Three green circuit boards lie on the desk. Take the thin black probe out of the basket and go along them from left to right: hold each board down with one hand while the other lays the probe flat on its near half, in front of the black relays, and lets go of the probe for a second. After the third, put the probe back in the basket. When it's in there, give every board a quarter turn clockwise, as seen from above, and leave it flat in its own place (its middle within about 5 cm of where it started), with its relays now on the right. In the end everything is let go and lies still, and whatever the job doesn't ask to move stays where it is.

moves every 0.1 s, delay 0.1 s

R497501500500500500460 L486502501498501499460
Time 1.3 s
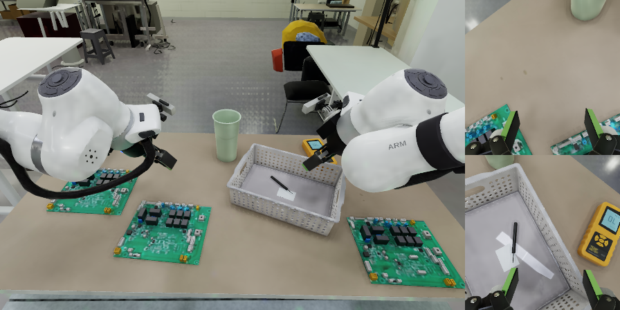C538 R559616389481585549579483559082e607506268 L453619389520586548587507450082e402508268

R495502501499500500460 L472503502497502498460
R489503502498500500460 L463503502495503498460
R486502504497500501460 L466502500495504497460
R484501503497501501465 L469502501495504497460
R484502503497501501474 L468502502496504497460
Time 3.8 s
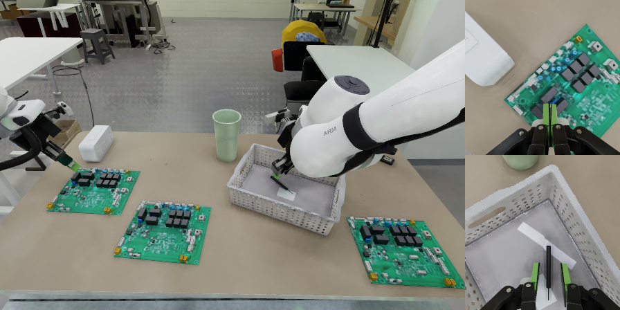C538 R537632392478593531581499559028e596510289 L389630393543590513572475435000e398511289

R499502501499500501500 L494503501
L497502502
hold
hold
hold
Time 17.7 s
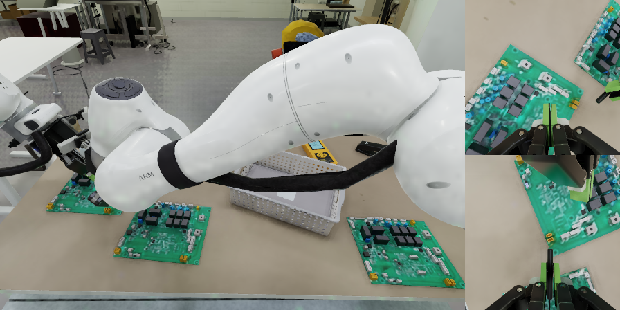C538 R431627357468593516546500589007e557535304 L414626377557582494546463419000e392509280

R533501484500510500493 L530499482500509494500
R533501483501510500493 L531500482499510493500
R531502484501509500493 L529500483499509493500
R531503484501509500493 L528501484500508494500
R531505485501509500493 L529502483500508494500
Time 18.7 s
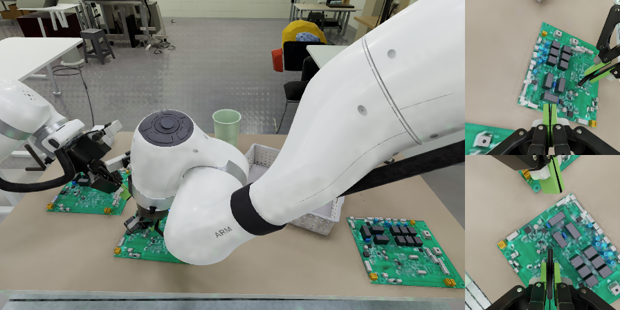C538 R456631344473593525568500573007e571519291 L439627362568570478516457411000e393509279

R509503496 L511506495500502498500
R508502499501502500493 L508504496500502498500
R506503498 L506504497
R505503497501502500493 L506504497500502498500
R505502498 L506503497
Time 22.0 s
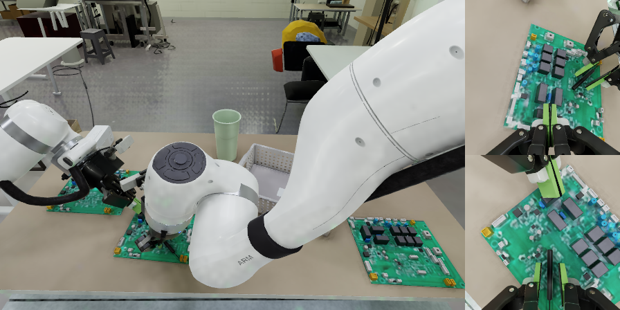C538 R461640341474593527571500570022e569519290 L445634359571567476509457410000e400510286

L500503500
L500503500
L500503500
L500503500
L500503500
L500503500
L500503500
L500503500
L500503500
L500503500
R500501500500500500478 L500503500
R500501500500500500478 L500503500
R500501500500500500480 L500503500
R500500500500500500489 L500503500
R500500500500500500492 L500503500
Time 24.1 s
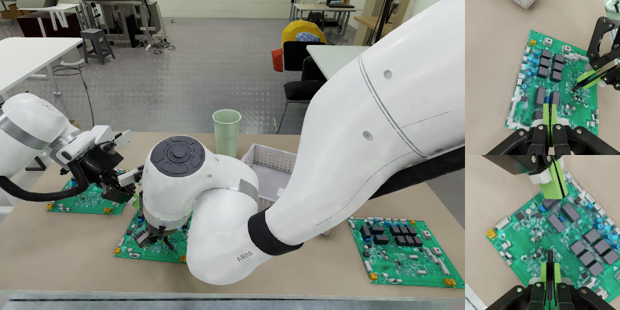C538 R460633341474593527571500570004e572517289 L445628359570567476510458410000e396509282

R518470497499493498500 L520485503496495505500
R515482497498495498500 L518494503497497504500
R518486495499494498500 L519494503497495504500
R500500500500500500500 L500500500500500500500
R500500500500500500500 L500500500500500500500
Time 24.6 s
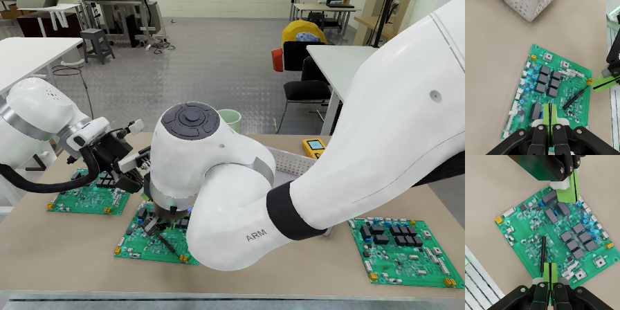C538 R467624341474593524566499575000e579513285 L454623361568570477516455412000e394509279

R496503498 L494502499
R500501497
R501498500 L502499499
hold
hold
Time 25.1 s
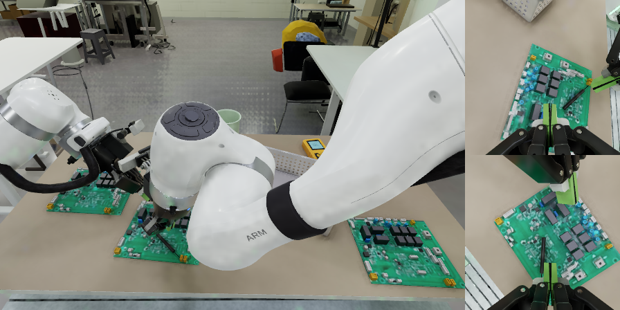C538 R465625340474593524565498576000e579514286 L452624361568569477517454413000e394509279

hold
R497506500501501502500
R494511501503502504500
R493515501504503505500
R496509501502502503500
R497504502501501502524
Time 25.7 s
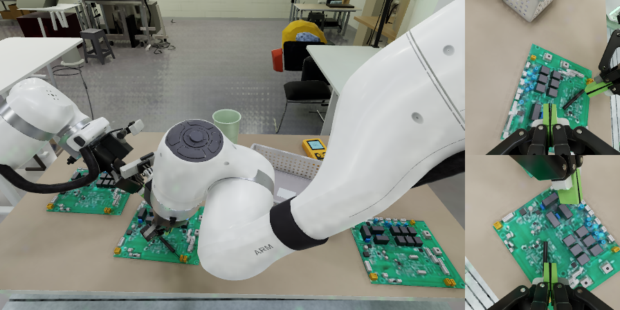C538 R463629340470591528567499574000e577515287 L452624361568569477517454413000e394509279

R497503502501501502524
R496507501502502503522
R495508500502502503513
R496507501502501503505
R496506502502501502500
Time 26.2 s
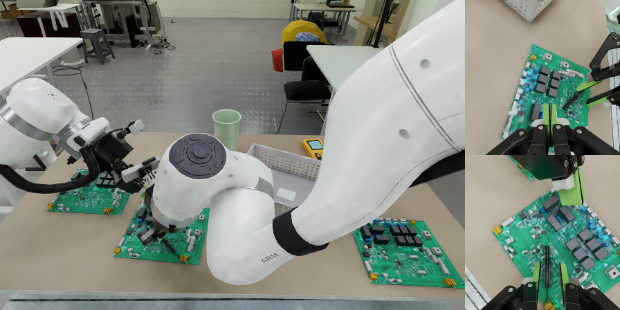C538 R462632341467589531569500573023e575516287 L452624361568569477518454413000e394509279

R498504501
R498502500
hold
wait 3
R498507499
R497513498500498501500
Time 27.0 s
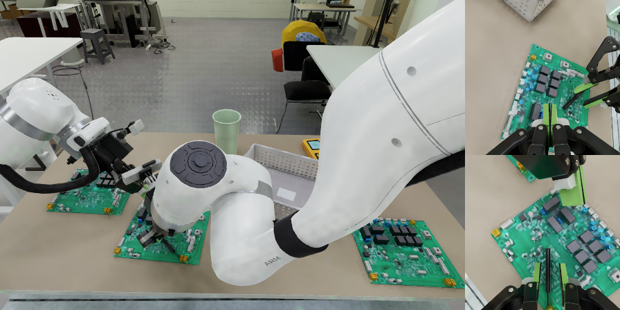C538 R461633341467589532569500572023e573517288 L452624360568569477518454413000e394509279

R497515499
R499511501
R500505501
R499504499
R500504500
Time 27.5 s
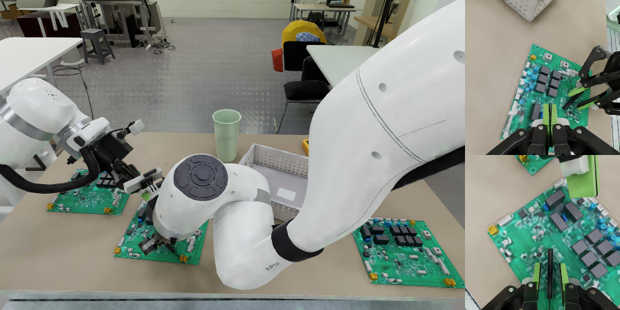C538 R461639340466588532568500573023e570518289 L452624360568569477518454413000e394509279

R500503501
R499501500500500500476
R499500500500500500476
R499500500500500500478
R500500500500501500488
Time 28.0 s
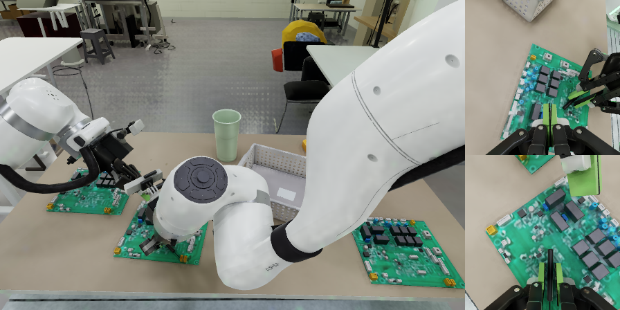C538 R460640340465588532568500573007e570519289 L452624360568569477518454413000e394509279

R500500500500501500493
R500500500501500500493
R500494500500500500493
R500488500
R501476500
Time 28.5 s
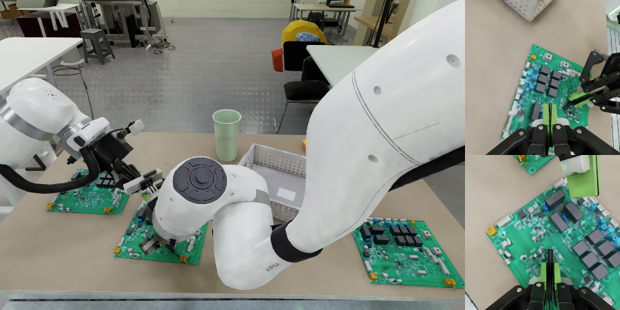C538 R460638341465588532568501573007e571518289 L452624360568569477518454413000e394509279

R502468499
R502479498
R502495498
R501505499
hold
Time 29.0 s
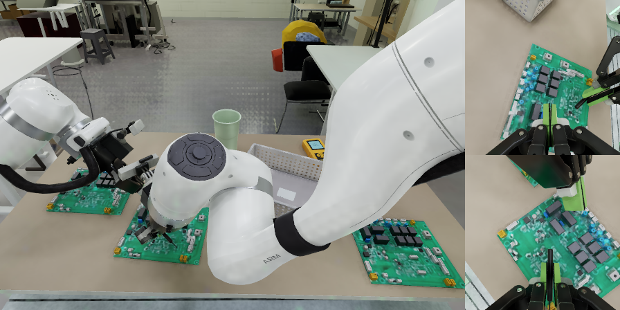C538 R460630340466588532569501573007e575515287 L452624360568569477518454413000e394509279

hold
hold
hold
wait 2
R508488504500497499493 L507499500499498501500
R515476508500493498493 L515498499498496503500
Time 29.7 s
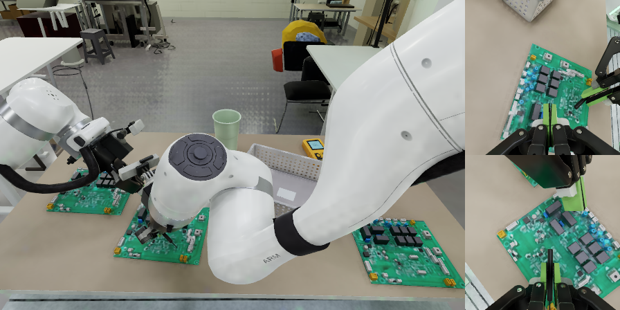C538 R461629341466588531567500574007e577515286 L453624360568570477519453414000e394509278

R515477508499495498493 L515499499499497502500
R517483505499495498493 L517499499498497502500
R520487507499493497493 L519498499497495503500
R519487509499495499493 L518498500498496503500
R522488506499495499493 L518498499498495503500
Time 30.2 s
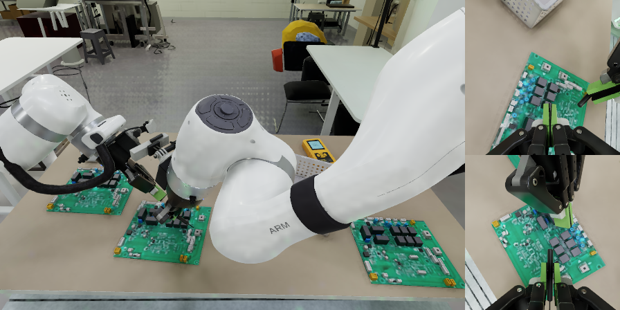C538 R471617347466590527559498581007e586511282 L462623360565573479527451417000e394509277

R524493505499493498493 L517498499497494503500
R533490511499492498493 L526496498497494504500
R533489509499491498493 L527496498497493504500
R532494505498491498493 L524496499497493504500
R534495507498492498493 L524495498497493504500
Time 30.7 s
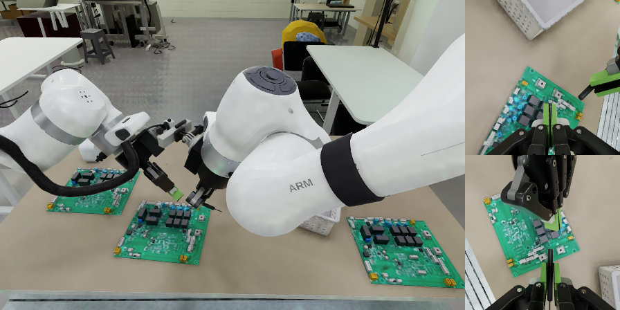C538 R486614350466592521546497589007e595508276 L473621359562576482540449424000e395508276

R534494506499491498493 L525495498496492504500
R534495504499491499493 L525496499496492505500
R534496503498491499493 L524496499497492505500
R534497503498490499493 L524496499497492505500
R533496502499490499493 L524496499497492505500
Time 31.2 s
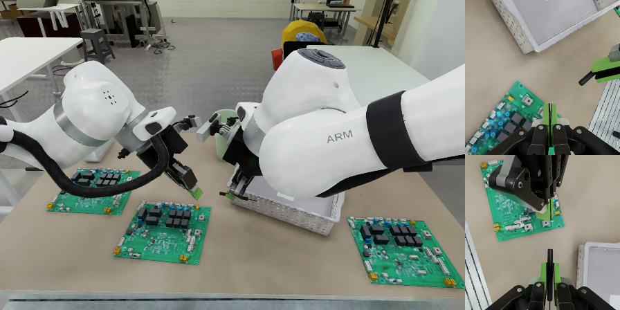C538 R504611353466593513530497595007e605506270 L485618357558580486555448434000e398508275

R534497501499491499493 L524496499497492505500
R534498500499491499493 L525497499497492505500
R534498500498490500493 L525497498497492504500
R535499499498490500493 L524497499497491504500
R535499498499490500493 L524496500497491505500
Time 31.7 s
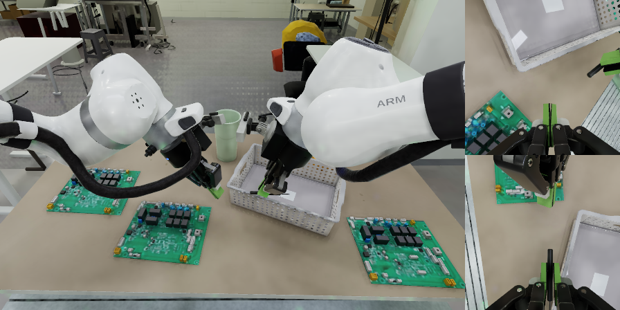C538 R523610353466594506513499599007e615507265 L497616356554584490568449447000e402508275

R533499498499490500493 L523497499497491505500
R533500498499490500493 L524497499497491505500
R534500498499490500493 L523497499497491504500
R536501496499490500493 L525497499497491504500
R536501494499490500493 L525497499497490505500
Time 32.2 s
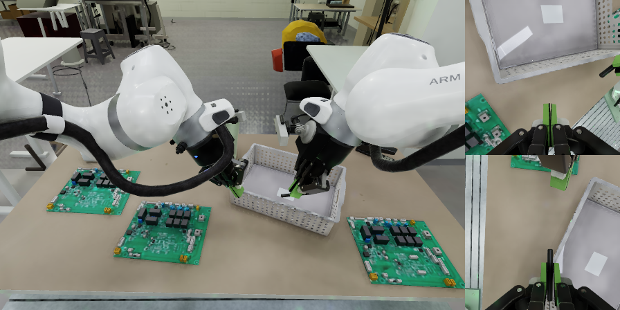C538 R540611351466594498494500600007e624508260 L509613355549587494580453462000e408508277

R534501496499490500493 L524498499498491505500
R533501495499490501493 L524497499498491504500
R534502494499490501493 L523498499498490504500
R534502493499491501493 L523498499498490504500
R533503492499491501493 L525497499498490504500
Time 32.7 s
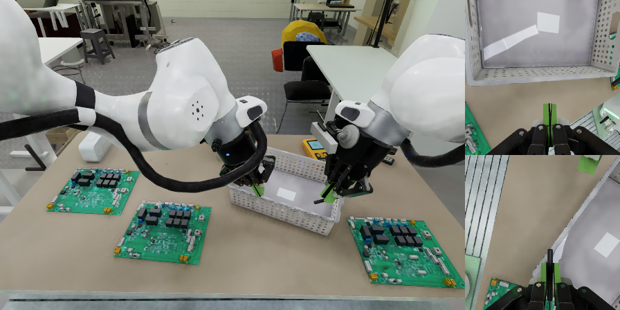C538 R558611348467594490476501597007e631511254 L521611354543590498588458480000e414509279

R533503492499490501493 L524498500498490504500
R535504491499490501493 L525499499498490504500
R534504490499491501493 L526498498498490504500
R532504490499491502493 L523498499498491504500
R531505490499491502493 L523499499499491504500
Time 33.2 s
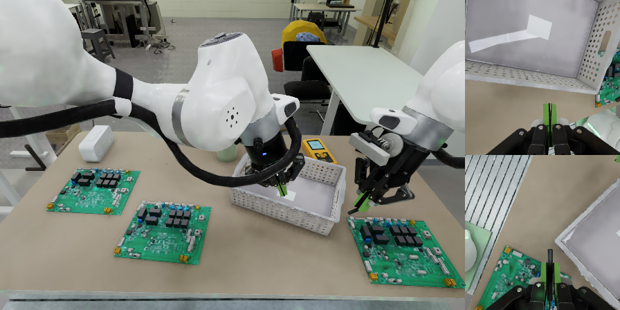C538 R575614343467593483459502591007e637514248 L534610353537593503593463498000e421511282

R532506489498491502493 L524500498499490503500
R532507487499491501493 L525500498499489503500
R532507487499491502493 L525499499499490503500
R531508485499492502493 L524500499499490504500
R532509485499492503493 L525500498499490504500
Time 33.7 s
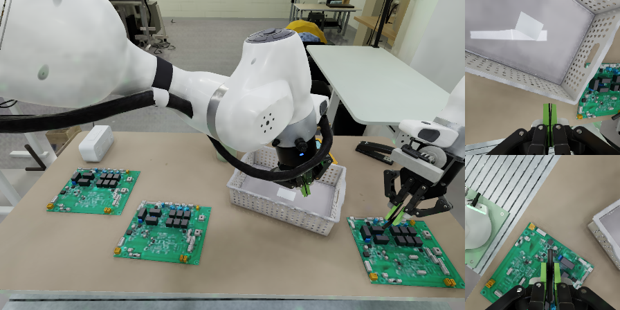C538 R591617336467591475445503583007e640518242 L546609352532595508593467516000e430514284

R530510485499492502493 L525502498499490503500
R529511484499492502493e501505490 L525502499499490503500
R526516483499492502493 L525503499500490503500
R525520483499492503493 L526503499500490503500
R523521483499493503493 L525503499500490503500
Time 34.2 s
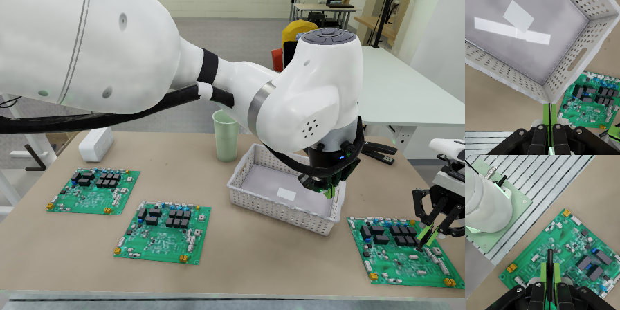C538 R606624328468589469432502574007e641520238 L559609351526596512590471534000e440519287

R517521488500494502493 L528507499500488503500
R512522491500495502493 L533509498500486503500
R507521494499496501493 L532510497501488503500
R505512498 L529514499501488503500
R501503501 L528517500501487503500
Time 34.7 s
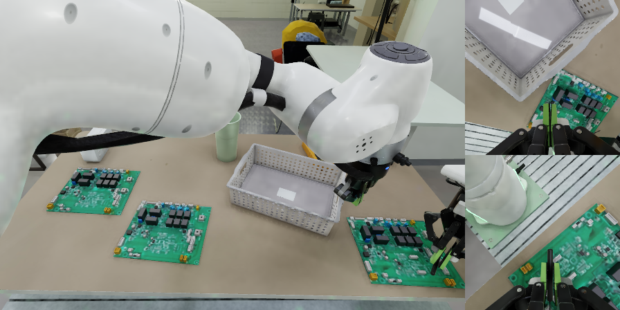C538 R612633323468588465427501568007e641520239 L574613349519597517581475554000e454529289

L529521499501488503500
L524523499501490502500
L515521500501491502500
L509518501501493502500
L506510499501496501500
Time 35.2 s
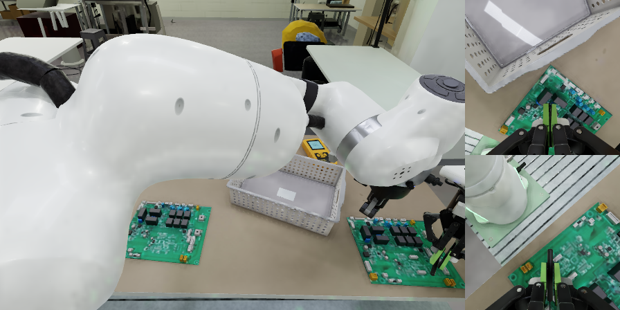C538 R612633323468588465427500568007e641519240 L584624349512597521570476567000e465540289

L504509499501497501500
L501510500501497501500
L502513500501497501500
L503511499501497500500
L502508500
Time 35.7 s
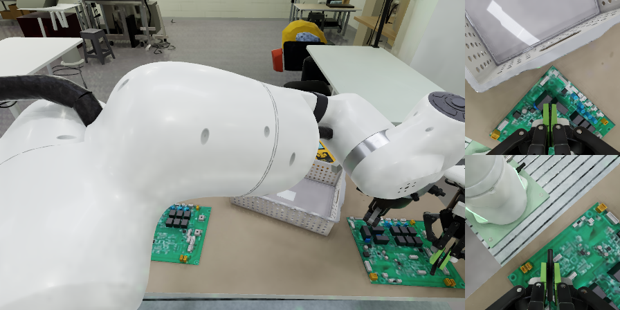C538 R612633323468588465427500568007e642519240 L585629349510597523566476571000e468544289

L501508500501498501500
Re505503498 L502510499
Re505503498 L503509499501498501500
L501505499
hold
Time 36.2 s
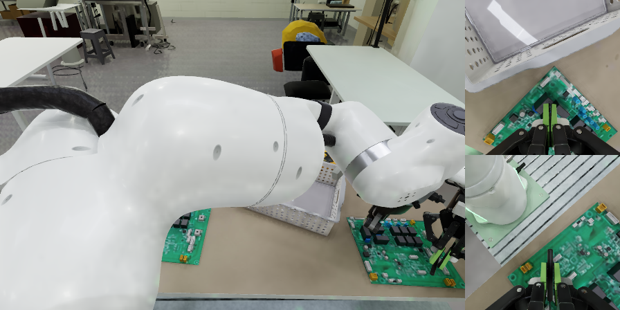C538 R611633323468588465427500568007e643520239 L585632349509597524564476573000e469546289

hold
hold
hold
hold
hold
hold
